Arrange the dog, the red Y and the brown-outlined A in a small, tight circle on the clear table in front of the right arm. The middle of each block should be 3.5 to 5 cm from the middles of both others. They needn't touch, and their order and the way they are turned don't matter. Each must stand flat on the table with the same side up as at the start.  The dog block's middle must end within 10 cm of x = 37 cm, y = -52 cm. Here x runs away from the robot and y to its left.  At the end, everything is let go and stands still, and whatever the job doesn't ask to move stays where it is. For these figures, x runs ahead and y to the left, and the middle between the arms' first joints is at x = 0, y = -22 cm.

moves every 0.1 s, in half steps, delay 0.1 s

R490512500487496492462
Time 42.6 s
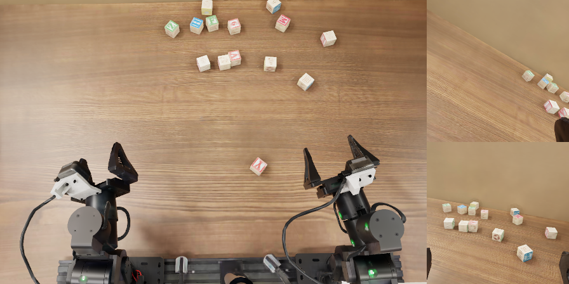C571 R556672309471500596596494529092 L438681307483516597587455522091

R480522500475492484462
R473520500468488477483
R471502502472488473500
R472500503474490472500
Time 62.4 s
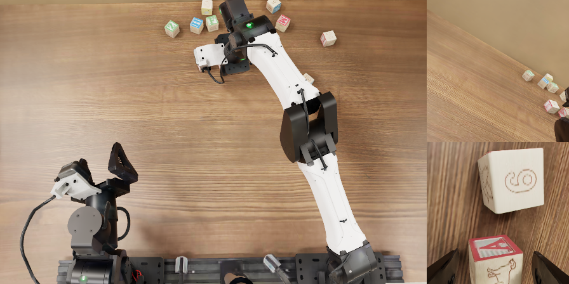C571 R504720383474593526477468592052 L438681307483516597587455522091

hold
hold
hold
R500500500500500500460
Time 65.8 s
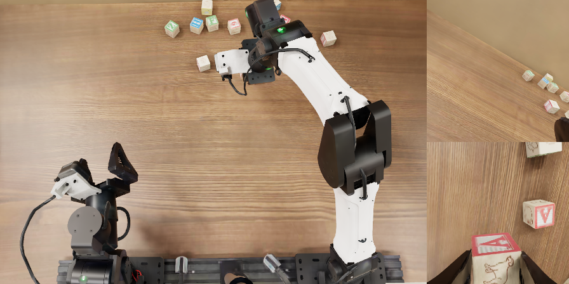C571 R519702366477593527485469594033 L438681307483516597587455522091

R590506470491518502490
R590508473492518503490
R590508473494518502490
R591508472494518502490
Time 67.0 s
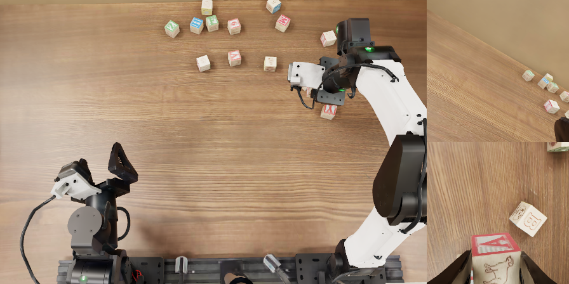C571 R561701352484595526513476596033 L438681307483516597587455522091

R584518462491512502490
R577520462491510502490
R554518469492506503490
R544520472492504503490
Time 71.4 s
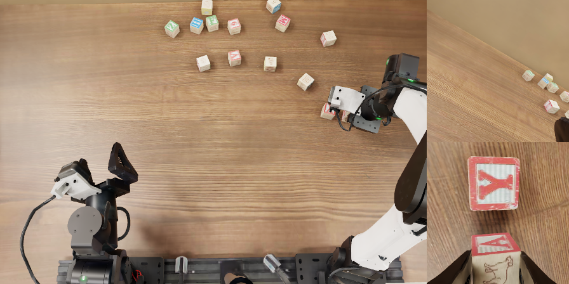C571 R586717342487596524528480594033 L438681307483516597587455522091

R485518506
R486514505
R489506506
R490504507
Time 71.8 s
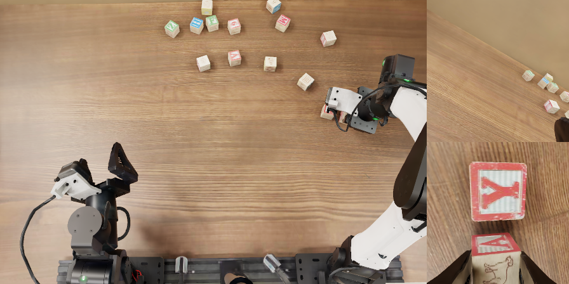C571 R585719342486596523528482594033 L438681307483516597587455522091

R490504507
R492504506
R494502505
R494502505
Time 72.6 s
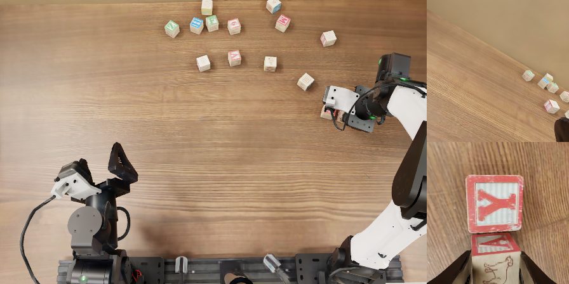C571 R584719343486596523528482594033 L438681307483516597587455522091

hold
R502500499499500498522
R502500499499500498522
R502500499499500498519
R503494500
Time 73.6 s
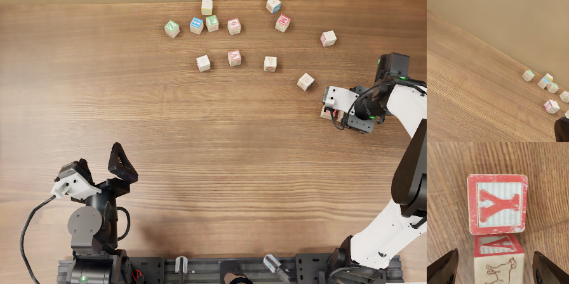C571 R584719343487597521528484595054 L438681307483516597587455522091

R504378522
R484392525508516501500
R463414530514532502500
R445452526508544507500
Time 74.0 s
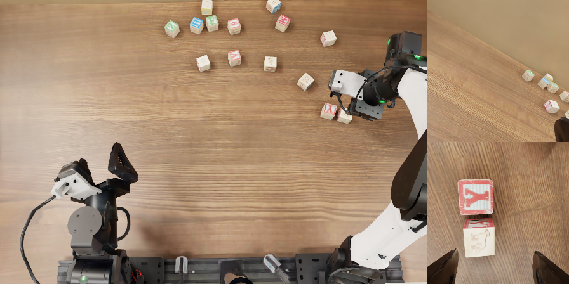C571 R583705347487597521531484594054 L438681307483516597587455522091

R442472526503552510500
R448480534503556510500
R451482542506558511500
R452490546503560510500
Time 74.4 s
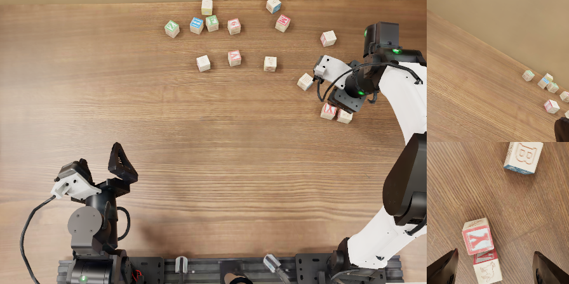C571 R572702351488596524550485585054 L438681307483516597587455522091

R451502544501560512500
R451510544498562511500
R452510543498562511500
R454506545500562510500
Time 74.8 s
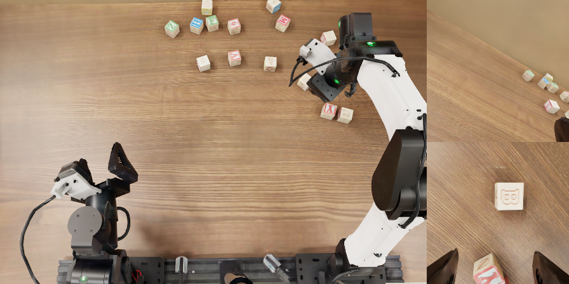C571 R562701357490596528572487569054 L438681307483516597587455522091

R455506546503560510500
R455506546503560510500
R455508546500560510500
R455510546500560510500
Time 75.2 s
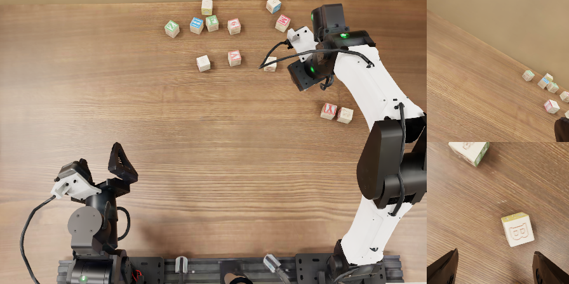C571 R553702364493595530588491547054 L438681307483516597587455522091

R456514541500560510500
R474514525500546507500
R480514523499542506500
R481512524499540506500
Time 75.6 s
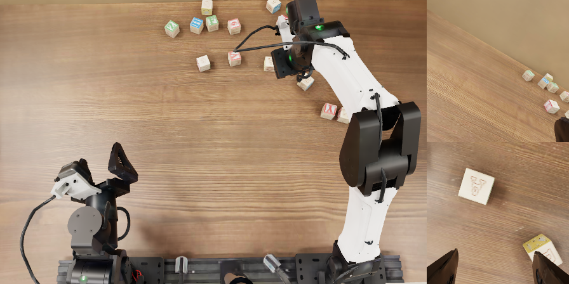C571 R545703370496595532597495524054 L438681307483516597587455522091

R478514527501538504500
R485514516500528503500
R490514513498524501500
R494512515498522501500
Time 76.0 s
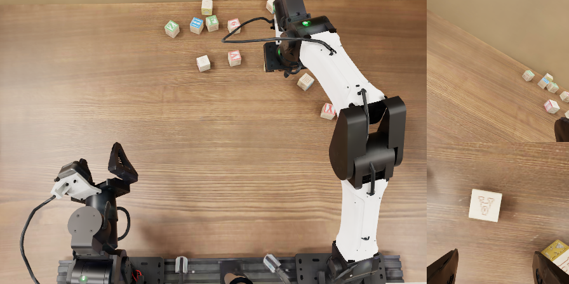C571 R540704374499595532600498509054 L438681307483516597587455522091

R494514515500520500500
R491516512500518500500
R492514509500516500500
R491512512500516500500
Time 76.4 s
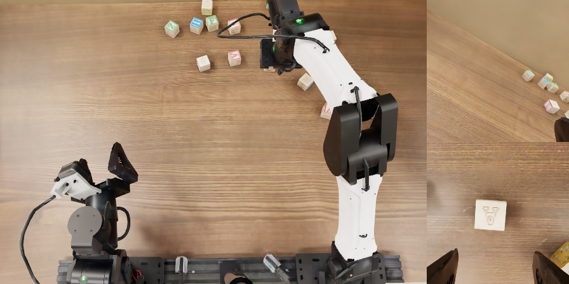C571 R538705376500595532600500500054 L438681307483516597587455522091

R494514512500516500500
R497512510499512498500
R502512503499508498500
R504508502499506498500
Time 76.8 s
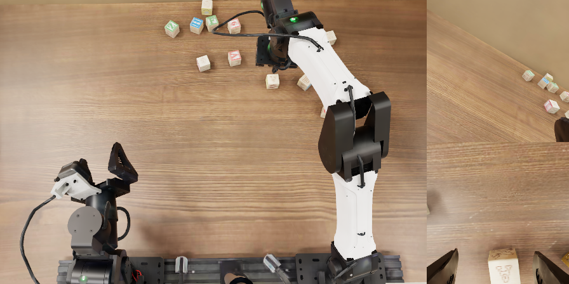C571 R536706377501595532600501495054 L438681307483516597587455522091

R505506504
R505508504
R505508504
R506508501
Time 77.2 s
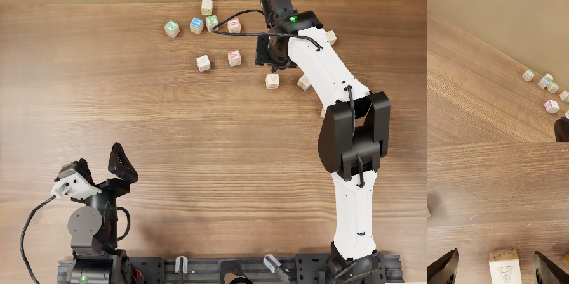C571 R536706377501595532600501493054 L438681307483516597587455522091

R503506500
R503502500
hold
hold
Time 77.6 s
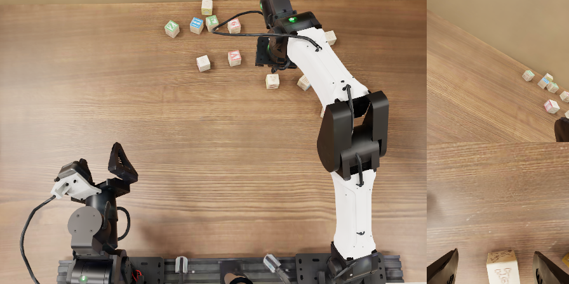C571 R537707377502595532600500492054 L438681307483516597587455522091

hold
R504502485492494499500
R504502469482488499500
R504502462476482501500
R501504464475478504500
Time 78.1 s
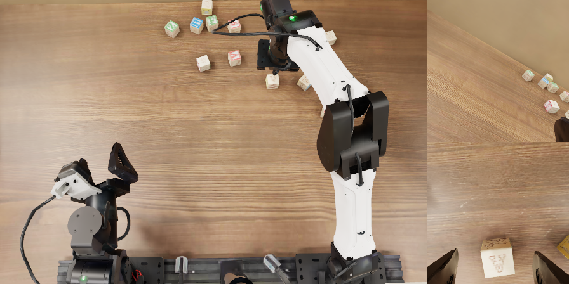C571 R538708373504597525600497494054 L438681307483516597587455522091

R500504463474476505500
R498506461472476506500
R500520480483482508500
R500534497493488508500
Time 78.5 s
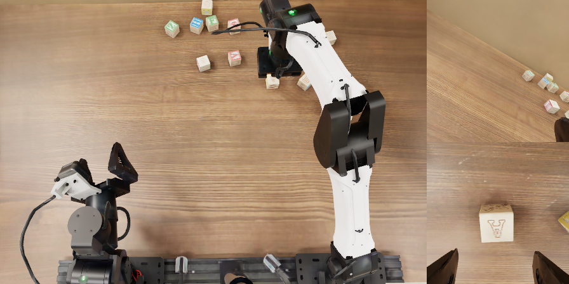C571 R537708366503599510600497505054 L438681307483516597587455522091

R504546502498494507500
R506556495494496505500
R509556488491498502500
R509542488492498503500
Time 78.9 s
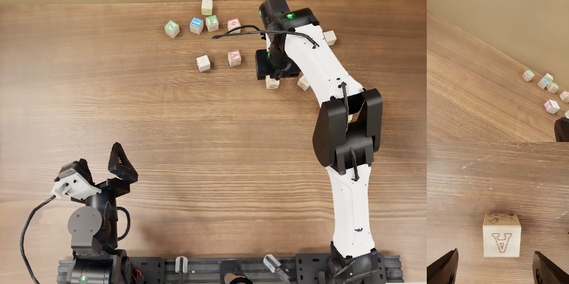C571 R537713367501599511600498508054 L438681307483516597587455522091

R508536491492498503500
R507534492495498504500
R508536494495498504500
R508536491492498503500
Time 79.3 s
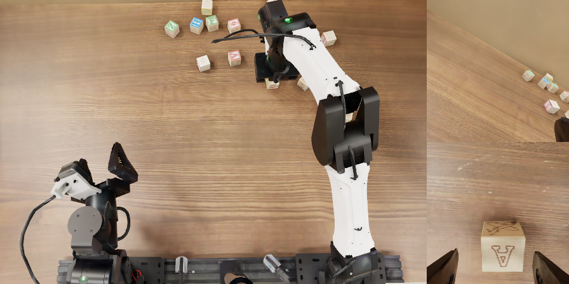C571 R537716368501599510600498508054 L438681307483516597587455522091

R508530491492500503500
R506530495495500504500
R506526501
R506522498495500504500
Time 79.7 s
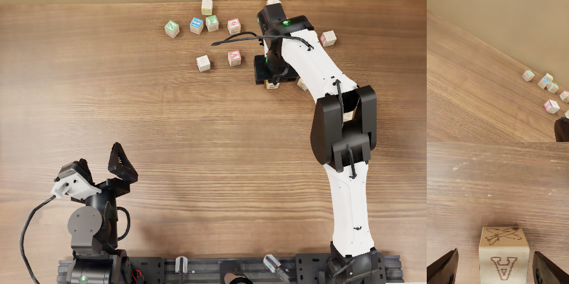C571 R537719368501600510600498508054 L438681307483516597587455522091

R508522494494500505500
R508514497495500504500
R506508498
R506506498
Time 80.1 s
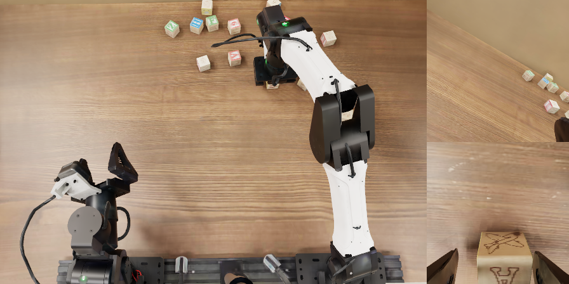C571 R537721368502600509600498508054 L438681307483516597587455522091

R506506498
R506506498
R503506498
R500506497
R499504496
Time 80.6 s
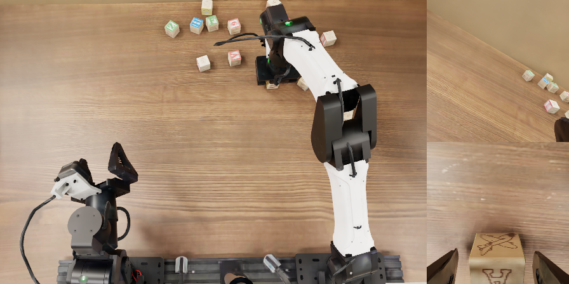C571 R538721368500600508600499508054 L438681307483516597587455522091

R500504497
R500504497
R500504497
R500504497
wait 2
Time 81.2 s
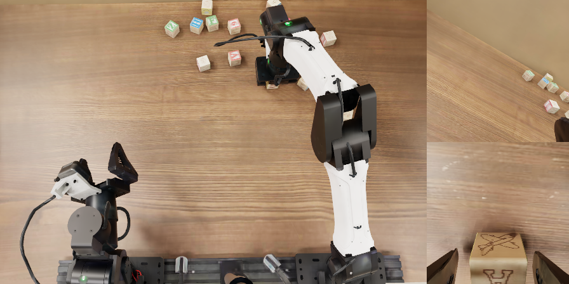C571 R537721367500600507600499508054 L438681307483516597587455522091

hold
hold
R500500500500500500460
R500500500500500500460
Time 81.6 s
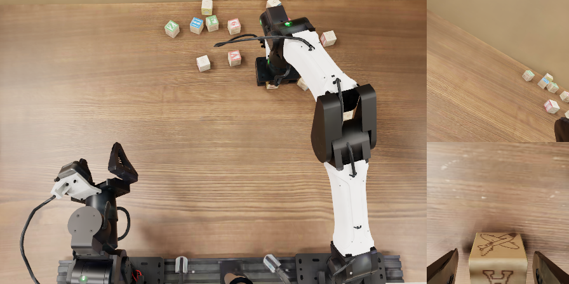C571 R538722367500600507600499508043 L438681307483516597587455522091

R500500500500500500467
R500500500500500500471
R500500500500500500471
R500500500500500500471
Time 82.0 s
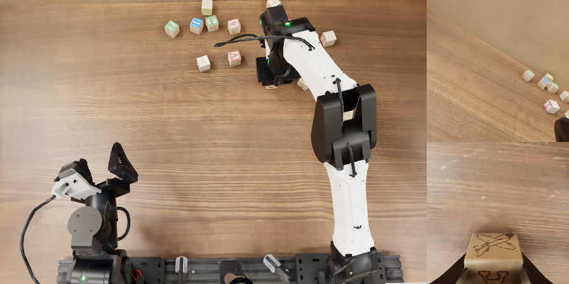C571 R537722367500600507600499508030 L438681307483516597587455522091

R498480507
R496462515
R492414523
R490372530507500502490
R509382508512504503490
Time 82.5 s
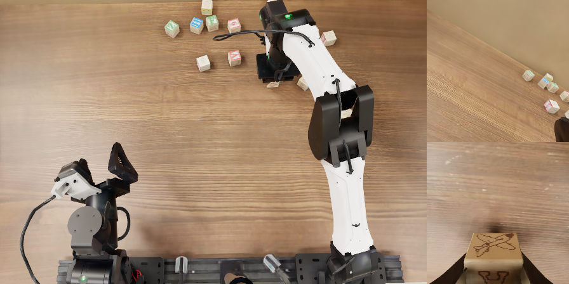C571 R538716367501600502600499508030 L438681307483516597587455522091

R526414485515510504490
R538442461507512502490
R550436457510516503490
R556434458512518503490
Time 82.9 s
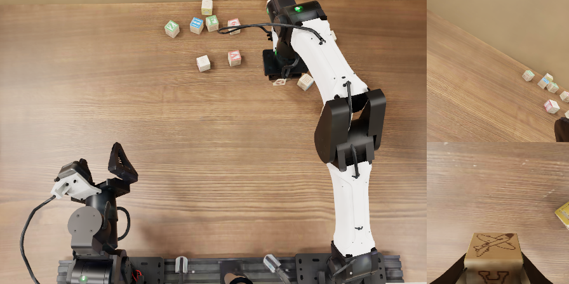C571 R541709363501600502600499506030 L438681307483516597587455522091

R553440458511518502490
R555448456511518502490
R558458454511518502490
R553462458510518503490
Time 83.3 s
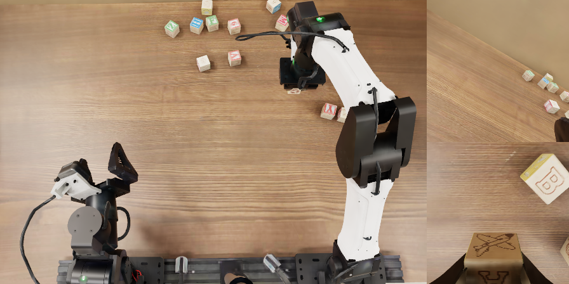C571 R550707355501600503600499498030 L438681307483516597587455522091

R557462460511518502490
R558464457511518502490
R553464458511516502490
R554468459511518502490
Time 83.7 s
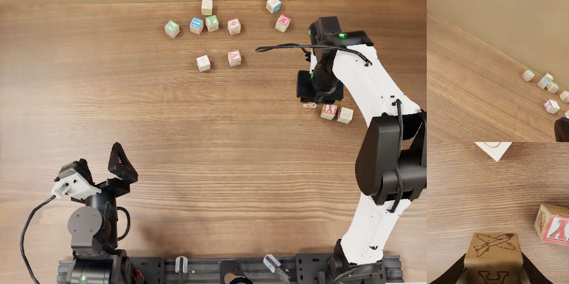C571 R560707346502600503599499489030 L438681307483516597587455522091

R553474460511516502490
R548480461508516501490
R532476476508510501490
R524478485510508500490
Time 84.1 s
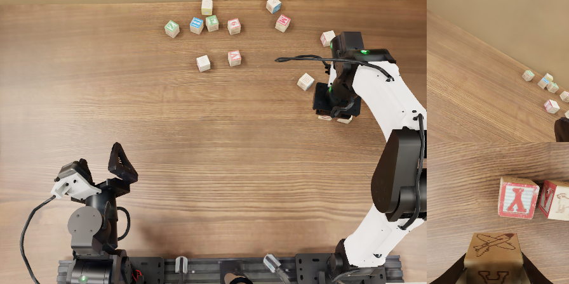C571 R569708338502600503598499481030 L438681307483516597587455522091

R522480489510508500490
R524482485510508500490
R522480489510508500490
R518476491510506500490
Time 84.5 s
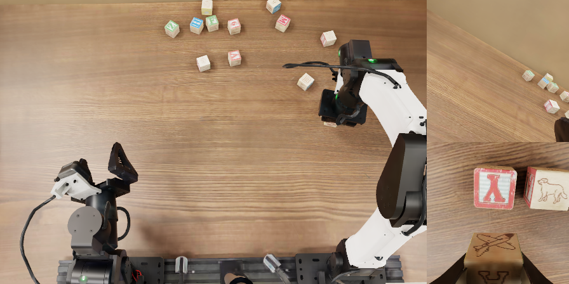C571 R572710335502600503597498477030 L438681307483516597587455522091

R515476496510504500490
R515476496510504500490
R513476498510504500490
R515476496512504499490
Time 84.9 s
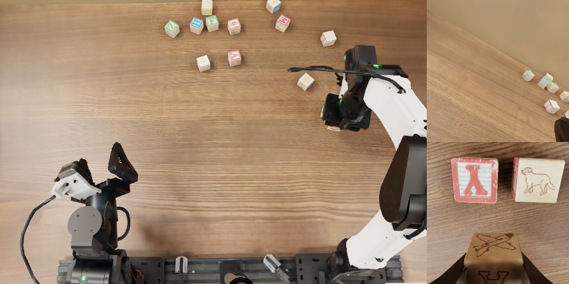C571 R575711333502600502597498475030 L438681307483516597587455522091

R510474500512502499490
R507472502510502500490
R505472506510500500490
R503472508510500500490
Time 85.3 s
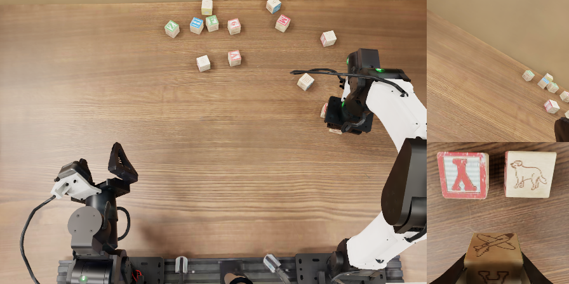C571 R576712332502600503596498473030 L438681307483516597587455522091

R503470508510500500490
R503470508510500500490
R502476506509500498490
R501486504
R501496502
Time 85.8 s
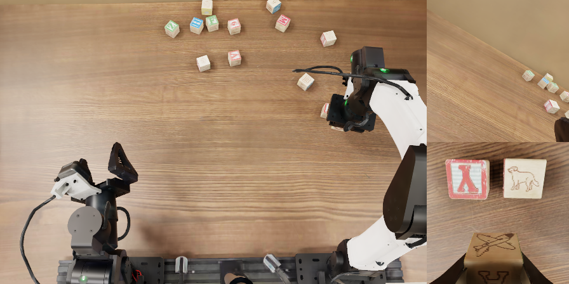C571 R576709332502600507596500473030 L438681307483516597587455522091

hold
hold
R500518497500498500490
R501538492500494500490
R503548490
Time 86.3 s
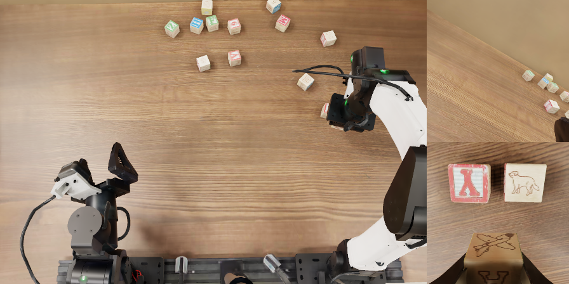C571 R576710333503600509597500474030 L438681307483516597587455522091

R504548492
R502538496
R502540496491500502490
R502542496491500502490
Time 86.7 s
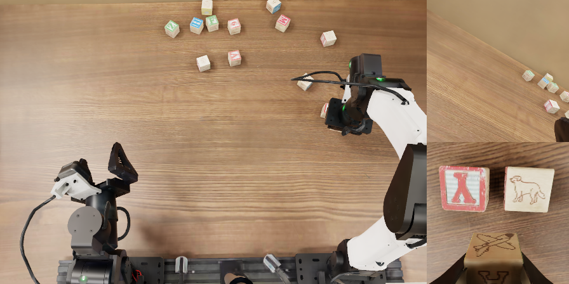C571 R577714333503599511597500476030 L438681307483516597587455522091

R503542498491500502490
R502540496491500502490
R502538499491500502490
R501534502491500502490
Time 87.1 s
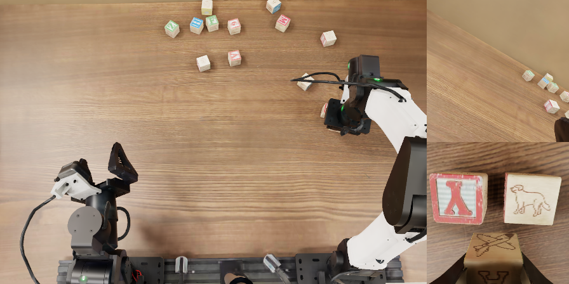C571 R577717334503599511597500476030 L438681307483516597587455522091

R502532506493500500490
R502524509
R502518509
R502512509
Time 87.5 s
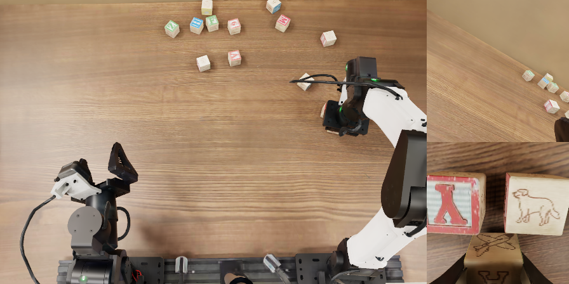C571 R577720334502600509597500476030 L438681307483516597587455522091

R502512509
R502512509
R503512508
R502508509
R502500509
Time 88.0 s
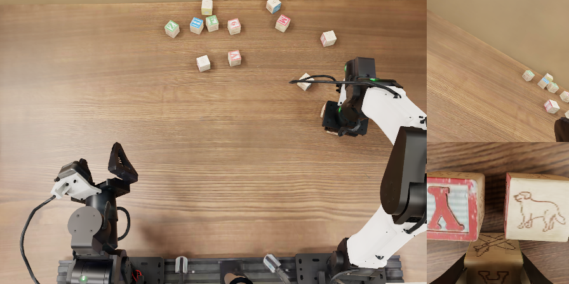C571 R577721334502600507597500476030 L438681307483516597587455522091

R500498507
hold
hold
hold
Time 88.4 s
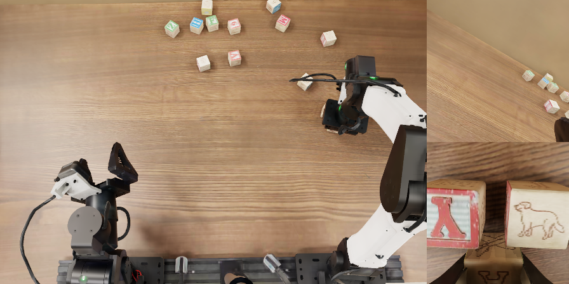C571 R577721335502600508597500476030 L438681307483516597587455522091

R500500500500500500525
R500500500500500500525
R500500500500500500520
hold
hold
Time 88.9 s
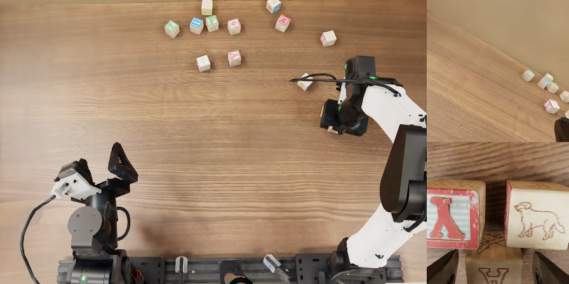C571 R577721335502600508597500476053 L438681307483516597587455522091

hold
R500484507
R502468513
R502438513
R500418507
R501390502
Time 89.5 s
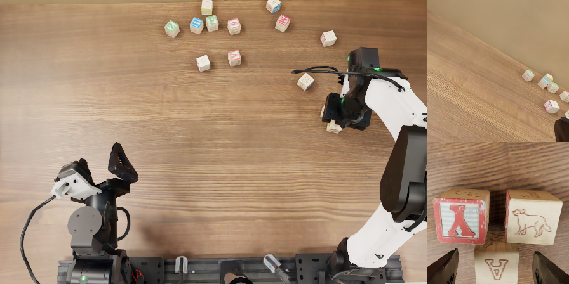C571 R578716337502600507597500476053 L438681307483516597587455522091

R499366498
R500392503510500500500
R500432507513500500500
R499474496
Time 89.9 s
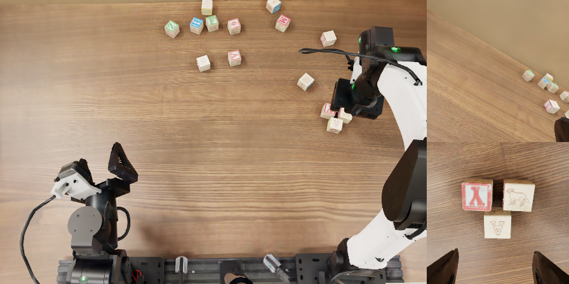C571 R578700338502600507597500476053 L438681307483516597587455522091

R499488488
R499488488
R499488488
R498488491
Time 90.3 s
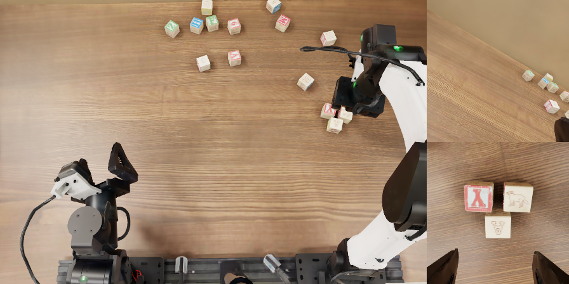C571 R578699338502600507597500476053 L438681307483516597587455522091

R500488493
R500494493
R499500496
R499506496
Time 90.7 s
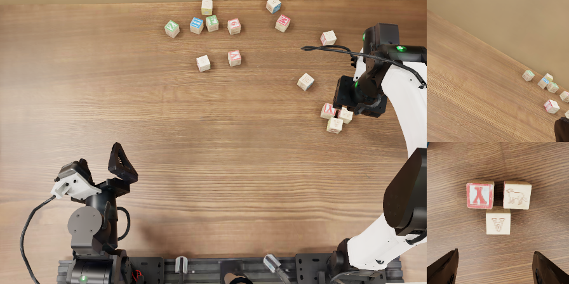C571 R578697338502600509597500476053 L438681307483516597587455522091

R499506496
R499506496
R499506496
R499506496
R500504497
hold
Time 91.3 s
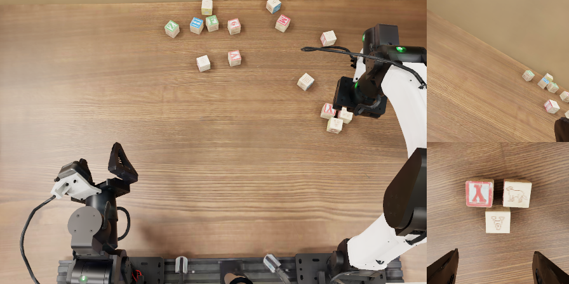C571 R578697338502600509597500476053 L438681307483516597587455522091

hold
hold
hold
hold
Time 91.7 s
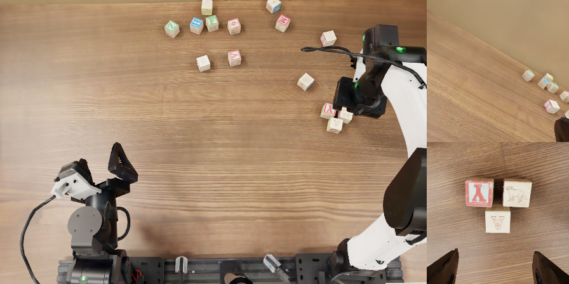C571 R578697338502600508597500476053 L438681307483516597587455522091

hold
hold
hold
hold
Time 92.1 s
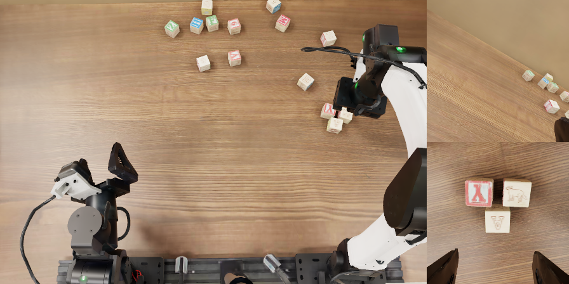C571 R578697338502600508597500476053 L438681307483516597587455522091

hold
hold
hold
hold
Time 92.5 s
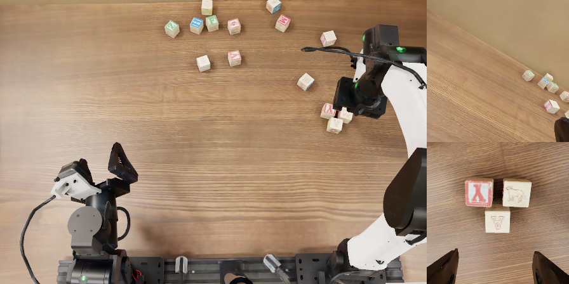C571 R578697338502600508597500476053 L438681307483516597587455522091

done
